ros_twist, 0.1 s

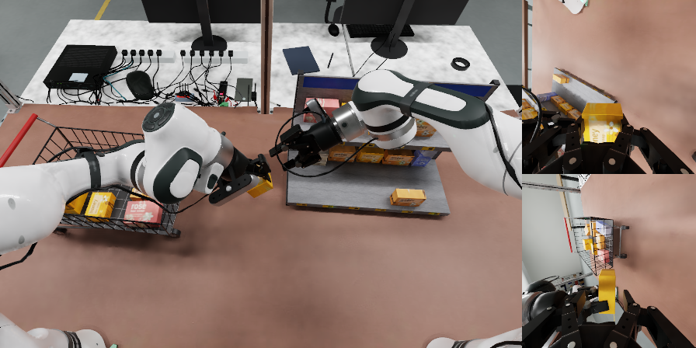R 459 -30 352, -24 83 -50, -4 -52 -85, 68. L 401 24 324, 13 -48 -87, -24 83 -50, 58. Camera -6 10 1011, 54 1 -84, 2 -100 0

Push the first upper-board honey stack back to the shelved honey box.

right_twist: {linear: {x: -0.022, y: 0.076, z: -0.052}, angular: {x: -0.02, y: 0.00, z: -0.02}}
right_gripper: {position: 0.068}
left_twist: {linear: {x: 0.000, y: 0.000, z: 0.000}, angular: {x: 0.00, y: 0.00, z: 0.00}}
left_gripper: {position: 0.017}
